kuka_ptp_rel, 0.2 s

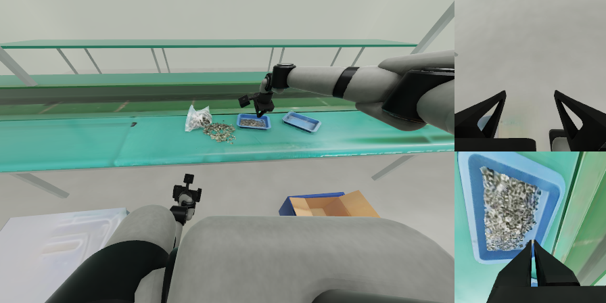R joints -78 26 -67 -76 -4 32 -68, 630 -92 32, 25 2 -97, 96 14 25, 4. L joints 44 23 8 -132 -1 34 -2, 402 269 -289, 76 10 -64, -4 -98 -21, 89. Torso joints 360. Base. Camera 65 61 358, 69 0 -72, 1 -100 0

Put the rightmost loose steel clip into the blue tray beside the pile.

R: PTP_REL {A1 0.48, A2 0.00, A3 0.00, A4 0.00, A5 -0.10, A6 0.00, A7 0.33}
R: GRIP(0.0)
